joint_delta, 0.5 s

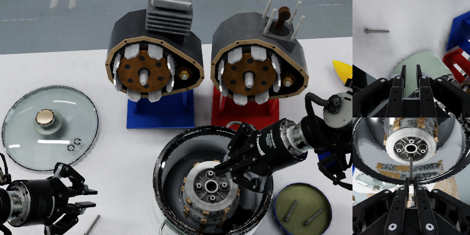R joints 91 -25 -17 76 71 -12 -43, 364 -12 180, -6 63 -78, -99 -10 0, 10. L joints -40 67 -22 -103 -17 -7 33, 317 241 133, 30 -53 -79, 89 -13 43, 21. Camera 96 67 902, 46 1 -89, 3 -100 0

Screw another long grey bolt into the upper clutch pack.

R521507464498528520506490 L444469557530684403503501
